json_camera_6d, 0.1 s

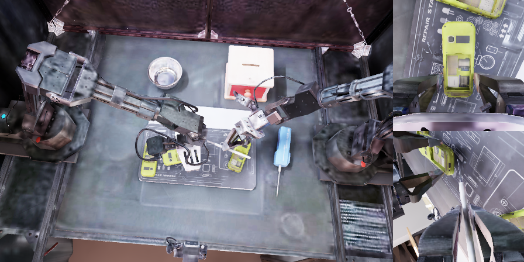R 89 49 834, -76 50 41, 52 11 85, 7. L -28 70 856, -14 36 92, -21 -92 32, 46. Camera 865, 2 -37 -93
{"right": {"position": [0.089, 0.049, 0.834], "rotation": [-0.380, -0.859, 0.344, 0.521, 0.108, 0.847], "gripper": 0.007}, "left": {"position": [-0.028, 0.070, 0.856], "rotation": [-0.968, 0.151, -0.201, -0.211, -0.922, 0.325], "gripper": 0.046}}

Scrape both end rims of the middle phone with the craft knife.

{"right": {"position": [0.085, 0.055, 0.833], "rotation": [-0.399, -0.851, 0.340, 0.515, 0.098, 0.851], "gripper": 0.000}, "left": {"position": [-0.023, 0.066, 0.857], "rotation": [-0.987, -0.067, -0.148, 0.008, -0.931, 0.365], "gripper": 0.001}}
